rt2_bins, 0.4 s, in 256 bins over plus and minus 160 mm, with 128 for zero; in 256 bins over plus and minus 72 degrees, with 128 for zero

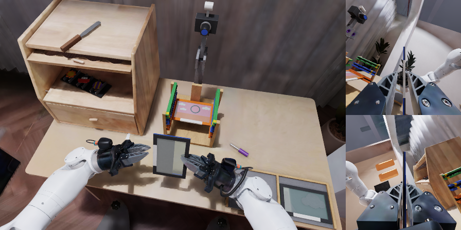R 356 -67 211, 17 91 39, 93 -2 -38, 6. L 360 58 212, 15 -91 39, -93 1 38, 19. Camera 84 -72 861, 55 9 -83, 15 -99 0

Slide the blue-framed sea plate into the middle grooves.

0 128 128 129 128 128 128 255 126 105 127 127 128 129 195
